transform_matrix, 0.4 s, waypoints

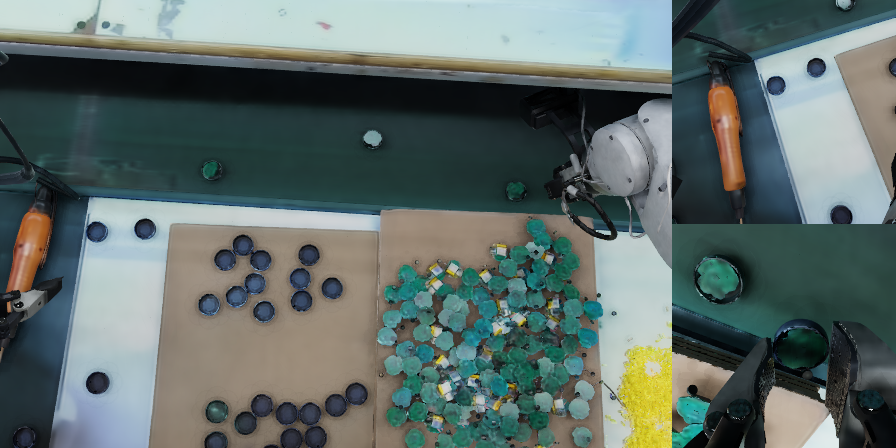R 544 -309 14, 15 7 -99, 45 -89 1, 28. L 356 348 210, 77 -22 -60, -29 -96 -3, 120. Camera 229 -13 928, 25 2 -97, 7 -100 0
right matrix: 0.879 0.450 0.154 0.544 0.445 -0.893 0.072 -0.309 0.170 0.005 -0.985 0.014; gripper: 0.028
left matrix: 0.565 -0.287 0.773 0.356 -0.192 -0.958 -0.216 0.348 0.802 -0.026 -0.596 0.210; gripper: 0.120

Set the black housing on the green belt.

right matrix: 0.918 0.360 0.163 0.550 0.355 -0.933 0.063 -0.328 0.175 0.000 -0.985 -0.005; gripper: 0.017
